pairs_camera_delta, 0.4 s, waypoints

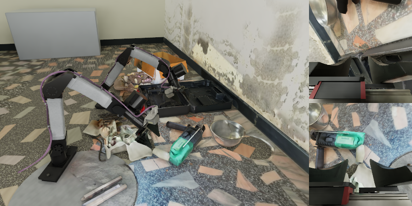R 1 170 972, 77 64 2, -46 57 -69, 75. L 185 -13 1309, 40 92 -4, -79 36 50, 58. Camera 729, 0 -88 -48

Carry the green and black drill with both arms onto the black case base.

R: position x=+5 y=+10 z=+4 rotation rx=-0.1 ry=-0.2 rz=+0.2 grip=+1 | L: position x=+50 y=+92 z=-113 rotation rx=-8.9 ry=+17.9 rz=-2.0 grip=+1
